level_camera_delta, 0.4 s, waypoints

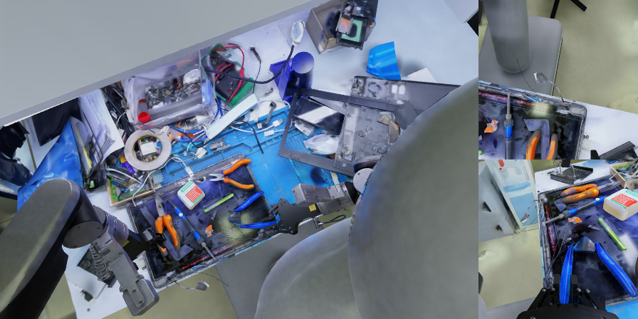R 73 785 64, -86 42 -29, -25 16 96, 14. L -206 721 -9, 19 95 -25, -77 -1 -63, 67. Camera 819, 0 96 28, 100 0 0

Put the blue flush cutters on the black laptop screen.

R499506499500500500486 L500500500500500500501
